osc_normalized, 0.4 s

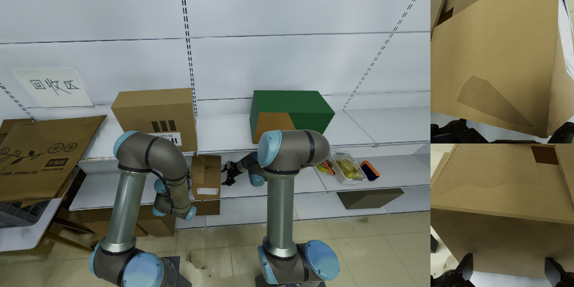R 520 -14 139, 7 64 -76, 100 -2 7, 88. L 521 196 143, 54 -38 -75, -81 2 -59, 87. Camera -90 67 1123, 69 -4 -72, -7 -100 -1

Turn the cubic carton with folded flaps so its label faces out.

[0.011, -0.004, -0.024, -0.009, 0.003, 0.016, -1.00, -0.003, -0.003, -0.023, 0.003, -0.005, 0.025, -0.99]
